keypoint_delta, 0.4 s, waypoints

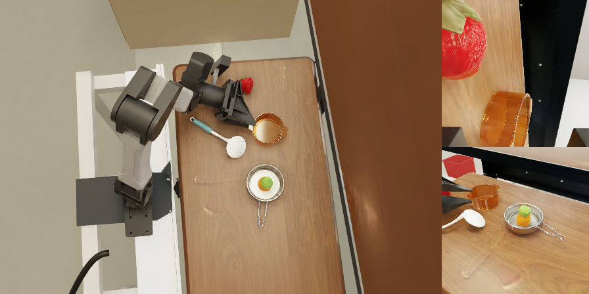R 72 1250 360, 93 31 -19, 30 -95 -7, 29. Camera 1298, 0 97 23, 100 0 0

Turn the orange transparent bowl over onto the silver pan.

R504500500497506501501498503
